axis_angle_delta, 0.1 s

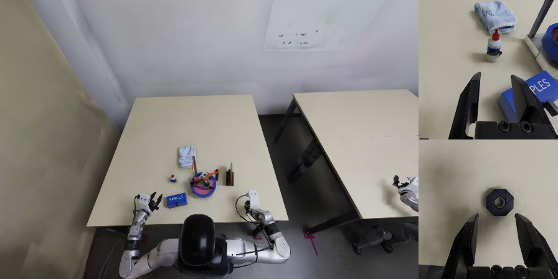R 237 -263 36, 51 6 -86, 7 -100 -2, 41. L 276 264 131, 89 -29 -36, -31 -95 1, 35. Camera -65 -41 1072, 62 1 -79, 0 -100 -2

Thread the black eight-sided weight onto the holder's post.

right position: 0.1 -0.6 0.1; rotation: -0.25 0.06 -0.97 1.4; gripper: 4.1
left position: 0.0 0.0 0.0; rotation: 0.93 0.23 0.30 0.1; gripper: 3.6
